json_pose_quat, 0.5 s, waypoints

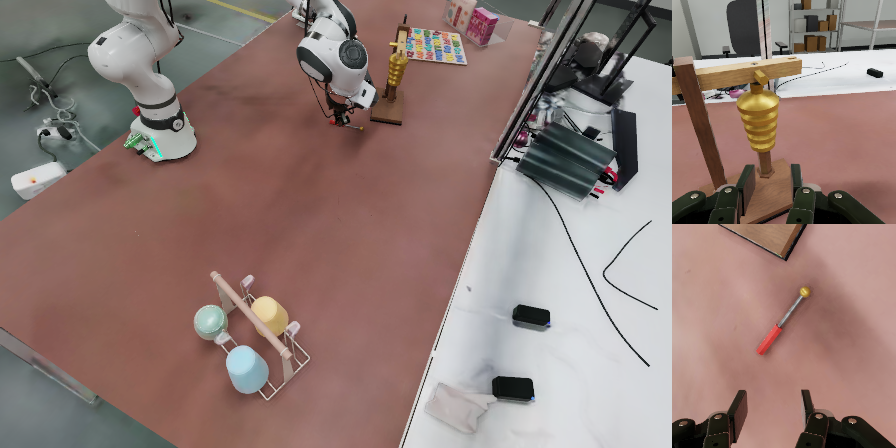R 443 -229 122, -26 44 -86, 72 -50 -48, 49. L 388 23 224, 92 -11 -37, -12 -99 -2, 36. Camera 848 -1136 859, -22 56 -80, 89 45 7
{"right": {"position": [0.443, -0.229, 0.122], "rotation": [0.266, -0.865, -0.424, 0.020], "gripper": 0.049}, "left": {"position": [0.388, 0.023, 0.224], "rotation": [0.028, 0.825, -0.056, 0.562], "gripper": 0.036}}

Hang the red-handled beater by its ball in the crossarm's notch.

{"right": {"position": [0.432, -0.208, 0.110], "rotation": [0.180, -0.923, -0.331, 0.076], "gripper": 0.050}, "left": {"position": [0.387, 0.066, 0.277], "rotation": [0.064, 0.814, -0.094, 0.569], "gripper": 0.035}}
